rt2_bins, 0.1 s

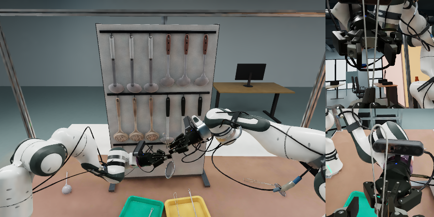R 400 -34 495, -3 83 -56, 100 2 -2, 42. L 411 -28 441, -20 -93 31, -98 19 -6, 3. Camera -394 -2 1057, 92 1 -38, 2 -100 0

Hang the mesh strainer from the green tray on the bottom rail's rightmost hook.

0 128 128 128 128 128 128 133 128 128 128 128 128 128 255
